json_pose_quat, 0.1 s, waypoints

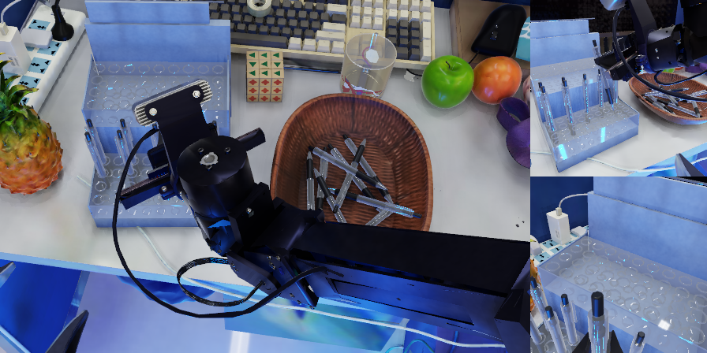R 418 73 183, 87 41 -27, 44 -89 7, 9. L 216 185 185, 83 -55 -2, -55 -83 -1, 88. Camera -3 -1 724, 55 -5 -83, -4 -100 4
{"right": {"position": [0.418, 0.073, 0.183], "rotation": [0.110, -0.770, -0.204, -0.594], "gripper": 0.009}, "left": {"position": [0.216, 0.185, 0.185], "rotation": [0.201, 0.682, -0.208, 0.671], "gripper": 0.088}}

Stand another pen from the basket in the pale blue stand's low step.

{"right": {"position": [0.424, 0.080, 0.187], "rotation": [0.134, -0.734, -0.165, -0.645], "gripper": 0.000}, "left": {"position": [0.216, 0.185, 0.186]}}
